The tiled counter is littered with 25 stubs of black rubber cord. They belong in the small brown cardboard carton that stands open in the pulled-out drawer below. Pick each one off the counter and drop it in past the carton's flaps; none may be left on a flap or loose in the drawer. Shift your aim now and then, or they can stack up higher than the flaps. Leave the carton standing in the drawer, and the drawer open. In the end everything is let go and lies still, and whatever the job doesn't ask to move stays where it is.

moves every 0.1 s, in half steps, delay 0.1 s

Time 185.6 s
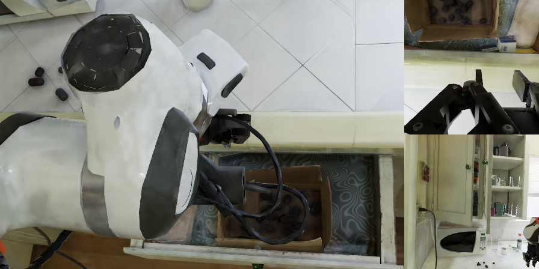C566 R459660303499599512400498507043e447533196

R360514631503506495500
R351520628505506495500
R345520628507506494500
R343526622507508496500
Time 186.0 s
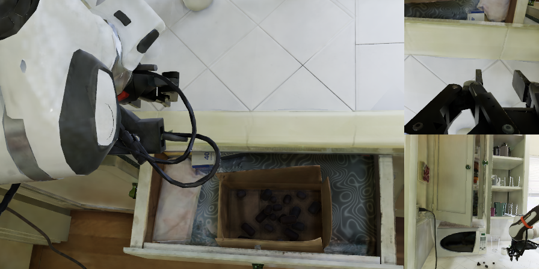C566 R437658320499599516400498506043e441536206

R346532617507508494500
R380552601505506495500
R410570590505506493500
R454580566503506493500
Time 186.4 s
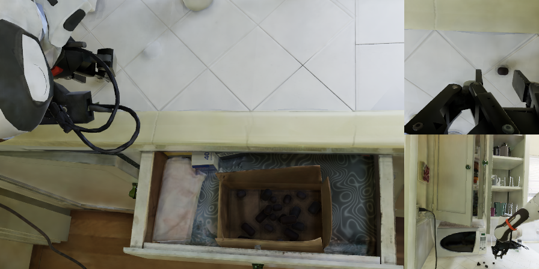C566 R413661333499598520400497507043e434542217

R482582547501506494500
R499568531501504494500
R503552520499504494500
R504530516499504496500
